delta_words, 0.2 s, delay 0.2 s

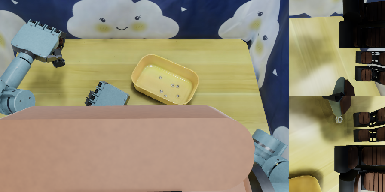R -140 822 361, 11 94 31, 60 19 -78, 19, tips -71 -79 103, -72 -106 108, -50 -118 108, -14 -82 62, 5 -92 53. L -290 679 497, -16 99 2, -10 -4 99, 18, tips -72 83 100, -69 107 104, -47 120 105, -12 82 60, 8 91 52. Camera 846, 1 90 44, 100 -1 0

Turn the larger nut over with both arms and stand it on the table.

R right 2 down 4 near 2 tipaway 0 open 3t500500500i500501499r500500500l500500499 L tipaway 0 open 1t500500500i500500500m500499500r500500501l500500501
